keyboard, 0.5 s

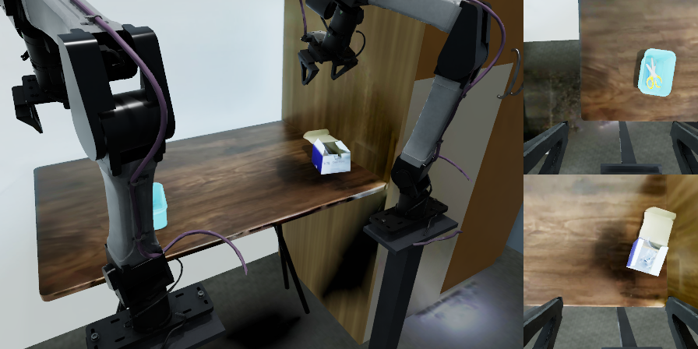R 149 236 947, -22 89 41, 87 -2 49, 88. L -356 241 641, -21 90 39, 88 0 48, 89. Camera 549, 0 48 88, 100 0 0

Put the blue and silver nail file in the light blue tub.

R> d8 f1 w3 L> x1
